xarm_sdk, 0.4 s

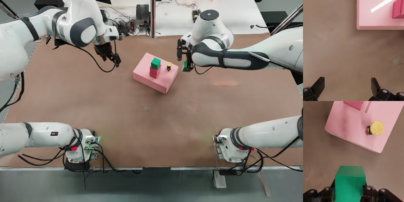R 440 -213 264, 5 -3 -100, 100 -7 5, 42. L 413 264 333, -2 2 -100, -48 -88 -1, 84. Camera -52 21 935, 35 1 -94, 0 -100 -1
right.set_servo_cartesian([440.0, -213.2, 263.9, 176.9, 1.3, 85.9])
right.set_gripper_position(416)
left.set_servo_cartesian([412.6, 264.2, 333.2, -179.5, 1.3, -28.9])
left.set_gripper_position(840)

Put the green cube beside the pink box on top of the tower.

right.set_servo_cartesian([461.1, -79.6, 327.1, 179.9, 0.1, 70.3])
right.set_gripper_position(22)
left.set_servo_cartesian([396.6, 284.8, 333.5, -179.9, 0.6, -28.4])
left.set_gripper_position(846)
